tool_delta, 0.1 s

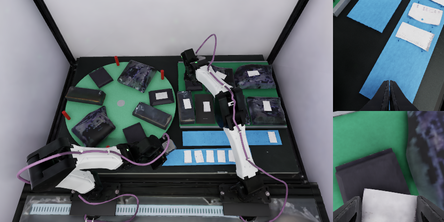R 140 903 730, 18 84 51, 96 -4 -28, 56. L -18 913 320, 59 75 31, 46 0 -89, 0. Camera 965, -2 86 51, 100 2 0

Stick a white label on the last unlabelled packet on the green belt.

R490488512503500499495 L513501499500505500500
